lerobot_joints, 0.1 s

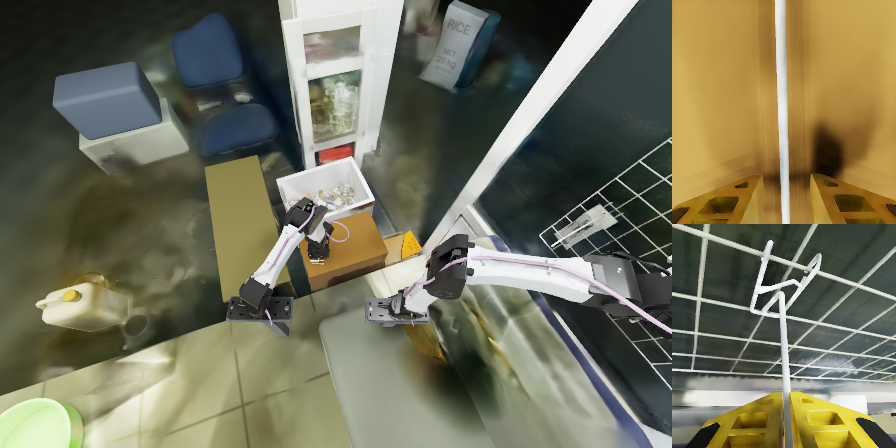R joints -105 90 106 -45 -15 -39, -76 -665 722, 2 -88 -48, -85 -27 45, 3. L joints -29 170 82 5 -3 -25, 329 56 15, 12 0 -99, -7 -100 -1, 24. Camera -197 -12 1264, 49 -1 -87, 1 -100 1
{"right_j1.pos": -105.2, "right_j2.pos": 90.4, "right_j3.pos": 105.8, "right_j4.pos": -45.3, "right_j5.pos": -14.8, "right_j6.pos": -39.3, "right_grip.pos": 3, "left_j1.pos": -28.7, "left_j2.pos": 170.4, "left_j3.pos": 81.7, "left_j4.pos": 4.6, "left_j5.pos": -2.9, "left_j6.pos": -24.5, "left_grip.pos": 25}

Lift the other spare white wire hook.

{"right_j1.pos": -105.2, "right_j2.pos": 90.4, "right_j3.pos": 105.8, "right_j4.pos": -45.3, "right_j5.pos": -14.8, "right_j6.pos": -39.3, "right_grip.pos": 0, "left_j1.pos": -28.7, "left_j2.pos": 170.4, "left_j3.pos": 81.7, "left_j4.pos": 4.6, "left_j5.pos": -2.9, "left_j6.pos": -24.5, "left_grip.pos": 22}
